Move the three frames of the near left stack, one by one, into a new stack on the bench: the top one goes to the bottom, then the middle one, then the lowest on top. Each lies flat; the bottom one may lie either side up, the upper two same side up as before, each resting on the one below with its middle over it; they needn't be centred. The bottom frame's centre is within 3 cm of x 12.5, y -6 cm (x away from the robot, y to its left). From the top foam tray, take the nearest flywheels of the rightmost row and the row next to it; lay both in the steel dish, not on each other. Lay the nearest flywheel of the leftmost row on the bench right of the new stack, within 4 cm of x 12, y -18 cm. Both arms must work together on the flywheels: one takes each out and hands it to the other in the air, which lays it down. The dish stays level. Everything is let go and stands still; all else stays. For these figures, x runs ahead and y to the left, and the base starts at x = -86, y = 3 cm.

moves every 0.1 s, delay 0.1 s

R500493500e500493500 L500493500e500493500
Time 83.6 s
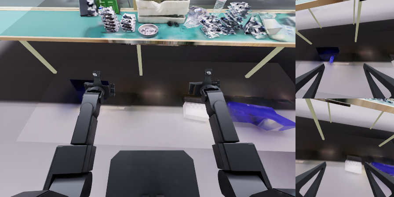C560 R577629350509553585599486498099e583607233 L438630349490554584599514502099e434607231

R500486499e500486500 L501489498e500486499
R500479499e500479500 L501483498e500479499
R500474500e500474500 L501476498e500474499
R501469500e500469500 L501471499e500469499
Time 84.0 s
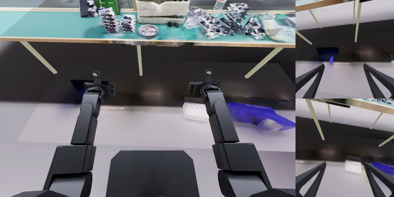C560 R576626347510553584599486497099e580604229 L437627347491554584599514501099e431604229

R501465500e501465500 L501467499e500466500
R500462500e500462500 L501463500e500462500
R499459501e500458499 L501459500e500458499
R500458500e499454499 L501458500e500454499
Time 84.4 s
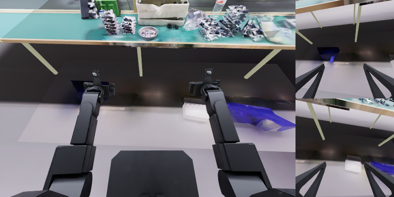C560 R574623353509554584599487498099e581602236 L435623351490555583599514503099e431602234

R500459500e499450499 L501458500e501450499
R501458501e499446499 L501458501e503447499
R501459501e498443498 L501459501e504443498
R501457501e496439498 L501458501e505439498
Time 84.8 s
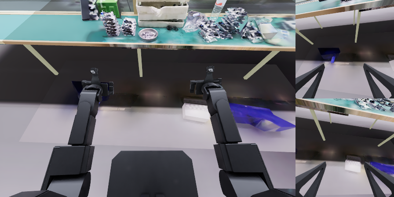C560 R574623348510554583599487497099e581605231 L435623348490555583599514502099e429605231

R500456502e494436498 L501457502e506436498
R500463502e493439498 L502463502e507439498
R500470503e493442498 L502470503e508442498
R500468502e493438498 L502468502e509439498
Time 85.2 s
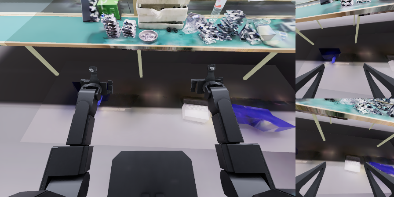C560 R573625351508554584599486500099e583610234 L434626347488555583599514505099e431609230

R500471502e493441498 L502472501e509441498
R500467502e492437498 L501467502e509437498
R501470502e492440498 L502471501e509440498
R501466502e492436498 L502466502e509436498
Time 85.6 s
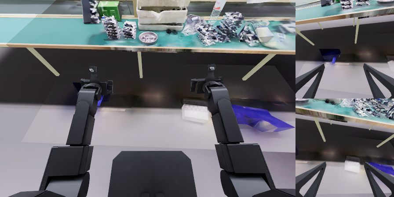C559 R574620350509554584599487498099e582604233 L435620348490555583599514503099e429604232

R501469502e492439498 L502469502e509439498
R501472503e492442498 L502472502e509442498
R501468502e492438498 L501469502e509439498
R501471502e492441498 L501472501e509441498
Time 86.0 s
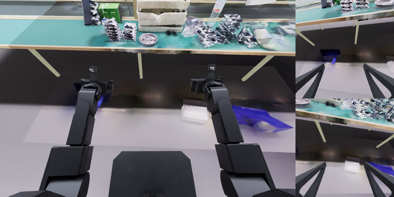C560 R573620348509554584599487498099e581605231 L434621346490554583599514503099e428605229

R501467502e492437498 L501468502e509437498
R501470502e492440498 L501471501e509440498
R501466502e492436498 L501467502e509437498
R501469502e492439498 L501470502e509440498
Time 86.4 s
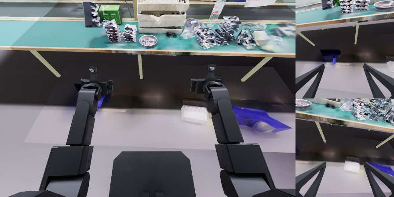C560 R574621350509554584599487498099e582606234 L435622349490555583599514503099e429606232

R501472502e492442498 L501472502e509442498
R501468502e492438498 L501469502e509438498
R501471502e492441498 L501472501e509441498
R501467502e492437498 L501468502e509437498
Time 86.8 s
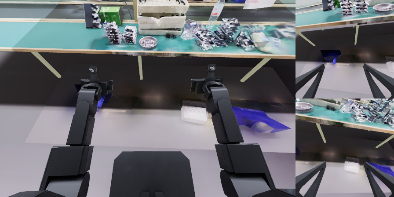C560 R570621350508554584599487499099e580605233 L431621347489554583599514504099e427605230

R501470502e492440498 L501472501e509441498
R501466502e492436498 L501467502e509436498
R501469502e492439498 L501470502e509439498
R501472503e492442498 L501473502e509443498
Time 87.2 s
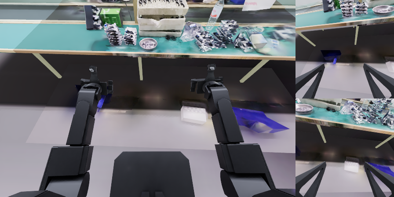C560 R576623345510554583599487497099e583607228 L437623344490555583599514502099e430607227

R501468502e492438498 L501469502e509439498
R501471502e492441498 L501472501e509441498
R501467502e492437498 L501468502e509438498
R501470502e492440498 L501472501e509440498
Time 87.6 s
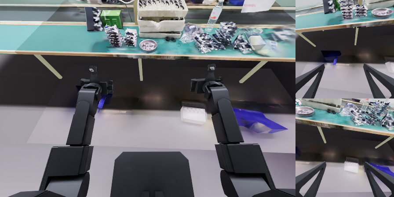C560 R572621350508554584599487499099e582605233 L433621347489554583599514504099e429605230

R501466502e492436498 L501467502e509437498
R501469502e492439498 L501470502e509439498
R501472503e492442498 L501473502e509442498
R501468502e492438498 L501469502e509438498
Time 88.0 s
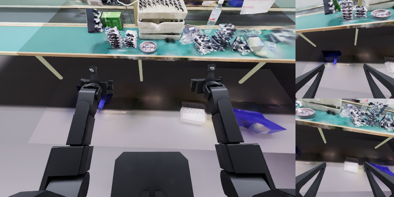C559 R572620351509554584599486498099e580605235 L433621350490555583599514503099e427605233

R501471502e492441498 L501472501e509441498
R501467502e492437498 L501468502e509437498
R501470502e492440498 L501472501e509441498
R501466502e492436498 L501467502e509436498
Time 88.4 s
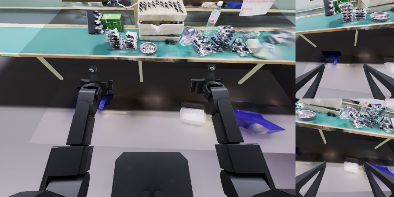C560 R574620348510554584599486497099e581604231 L435620347490554583599514502099e428604231

R501469502e492439498 L501470501e509439498
R501472503e492442498 L501473502e509443498
R501469502e492438498 L501469502e509439498
R501471502e492441498 L501472501e509441498
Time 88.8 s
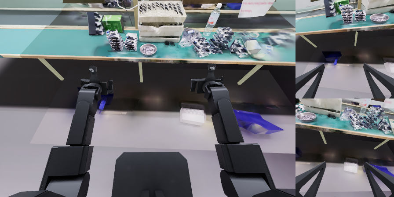C560 R575620348509554584599486498099e583605232 L436621347490554584599514502099e430605230

R501467502e492437498 L501468502e509438498
R501470502e492440498 L501471501e509441498
R501472502e492442498 L501473502e509442498
R501475502e492445498 L501476502e509445498
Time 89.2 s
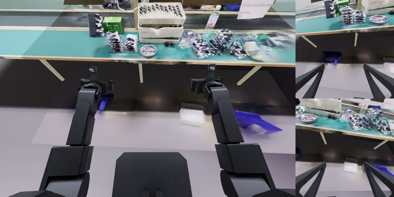C560 R575621350508554584599486499099e584606234 L436622348489554583599514504099e431606231

R501478502e492448498 L501479501e509448498
R501481501e492451498 L501481501e508451498
R501482501e492454498 L500484500e508454498
R501482500e493457498 L500485500e508457498
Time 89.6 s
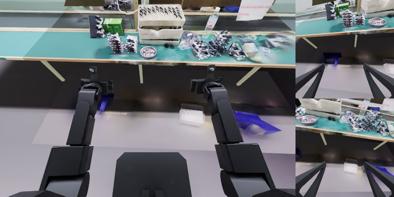C560 R570618349509553584599486498099e579601232 L431617347490553584599514503099e426601230

R501482500e494459498 L500483500e507460498
R500483500e494462498 L500484500e506462498
R500483500e494465498 L501484500e506465498
R500484499e494468498 L501485499e506468498
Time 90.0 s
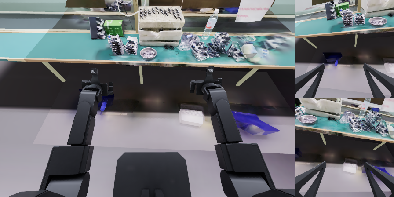C559 R578625352510553584599485498099e584605234 L438624351491554584599515501099e432605234

R499484499e494471498 L501484499e505471498
R500484499e496474499 L499484499e503474498
R500484500e498476499 L499484499e502476499
R500483500e499479500 L499484499e502479499
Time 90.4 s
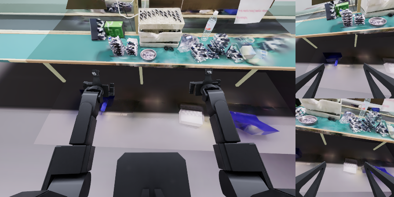C560 R574627352507553584599486501099e584605235 L435627347488554583599514505099e433605229

R500484500e499482500 L500484500e501482499
R499486500e499485499 L500486500e501485500
R500489500e499488500 L501489500e501488500
R500492500e499491500 L500493500e501491500
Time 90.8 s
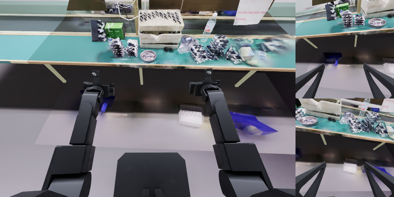C560 R577628351509554584599486499099e584606234 L437628349490554584599514503099e434606231

R500495500 L501495500
R499497501 L500498500
L501498501
L500498501
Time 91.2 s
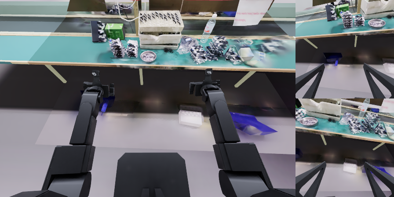C560 R577628346508553584599486499099e584605228 L437627343489554584599514503099e434605225

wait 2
R500498496 L501497496
R501496492499500501500 L502496493499500499500
R502492483498500502500 L504493484498500498500
R502489474497500503500 L506487476498500497500
R504485463496500503500 L510481465497501496500
R505479458496499503500 L512476460496501496500
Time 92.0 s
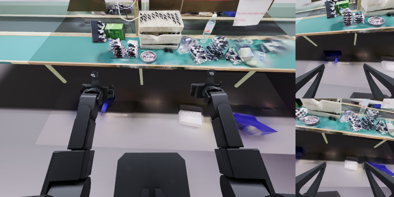C560 R576626339507558581599489499099e584606223 L438626337490559580599512503099e434606221

R506475453496499503500 L512470456497501496500
R509472452495500503500 L513468455497501495500
R509472453496500503500 L513469456497501495500
R507472456497499502500 L512470458498500495500
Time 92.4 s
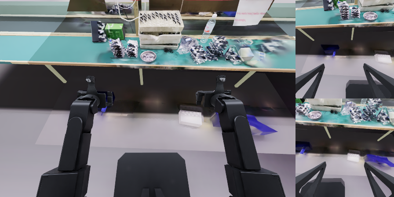C560 R577618319501567574600498500099e587604208 L443618318495567574600506501099e435605207

R507478462497499501500 L510474465499500496500
R506481469498499501500 L509479471499501496500
R504486479 L506485481
R504489486499500500500 L504488487500500499500
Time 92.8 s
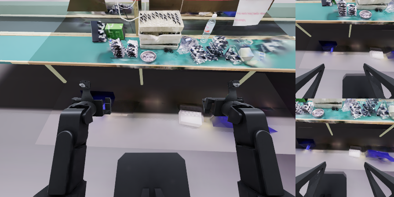C560 R578612308499570571600501501099e588602199 L446612307498570572600502501099e436604199

R503494493 L503493492
R503496497 L502495496
R503499498 L501497497
R503499497 L501498497
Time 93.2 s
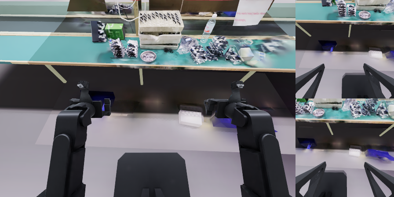C560 R578611306498571571600502501099e589602197 L446610305498570572600502501099e437604198

R503499497 L501498497
R503499497 L501498497
R502499498 L501498498
hold
hold
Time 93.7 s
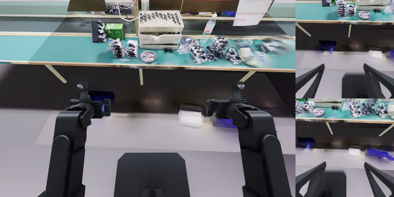C560 R579611305499571570600501501099e590601197 L447609305498570572600502501099e437604197

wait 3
B505500498
B510501497
B514502496
B518502496
B520503495
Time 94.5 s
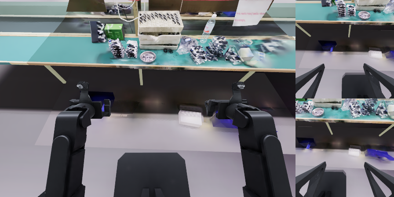C560 R579611305499571570600501501099e590601197 L447609305498570572600501501099e436604198

B520503495
B520503495
B520503495
B520503495
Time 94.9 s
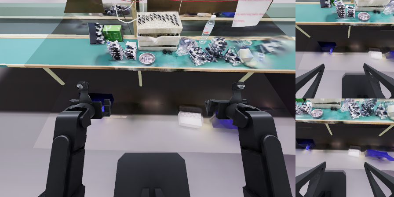C560 R579607307500571570600501498099e587597199 L446605310500570572600501499099e434600203

B520503495
B521503495
B521504495
B521504496
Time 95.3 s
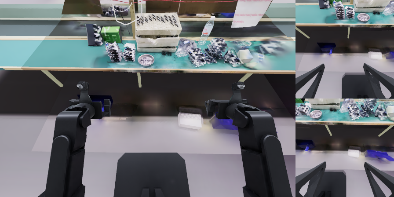C560 R575610312499571570600501500099e585601204 L443609313499570572600501500099e432603205

B520504495
B520503495
B520503495
B520503495
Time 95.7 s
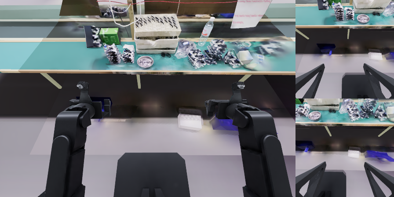C560 R578612310499571570600501500099e587602202 L445611311499570572600501500099e434605204

B520503495
B520503495
B520503495
B520504495
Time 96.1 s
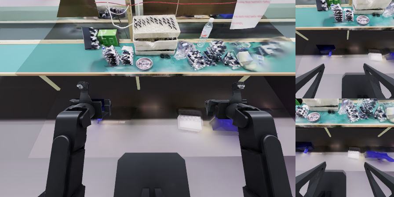C560 R576612311499571570600501501099e587602203 L444611311498570572600501501099e434605203

B520504496
B520504495
B521503495
B521503495
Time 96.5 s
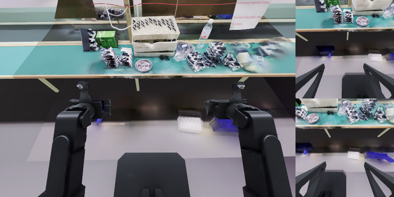C560 R577612309499571570600501501099e587602201 L444611309499570572600501501099e434605202

B521503495
B520503495
B520504495
B520504495
